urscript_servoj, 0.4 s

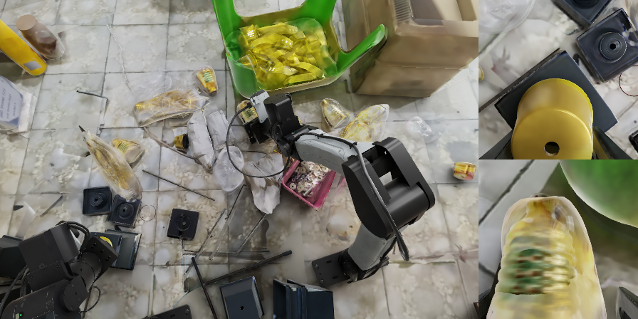R joints 12 114 60 8 -3 -3, 475 -160 23, 66 20 -72, 28 -96 0, 81. L joints 6 60 49 -61 -9 -23, 214 317 137, 30 19 -93, 50 -87 -1, 48. Camera 148 1 765, 28 -9 -96, -30 -95 0
servoj([0.2102, 1.9969, 1.0465, 0.1415, -0.0573, -0.0549]) # right
rq_move(44) # right
servoj([0.1002, 1.0402, 0.8614, -1.0584, -0.1533, -0.3984]) # left
rq_move(130) # left

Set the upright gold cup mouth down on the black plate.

servoj([0.2169, 2.0025, 1.0450, 0.1853, -0.0610, -0.0540]) # right
rq_move(43) # right
rq_move(245) # left
